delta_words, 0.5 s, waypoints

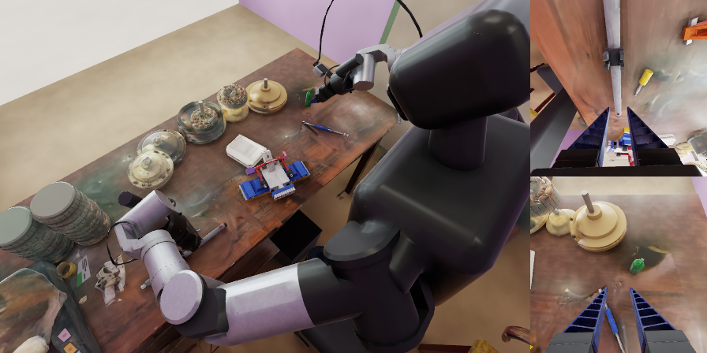R 213 804 894, -46 77 43, 70 2 71, 43. L -212 847 304, 18 97 16, -65 0 76, 34. Camera 910, 0 85 53, 100 0 0

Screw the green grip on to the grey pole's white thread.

R right 11 down 15 away 35 tipaway 3 ccw 2 tipleft 3 open 1 L left 5 down 6 near 8 ccw 1 tipright 1 open 1
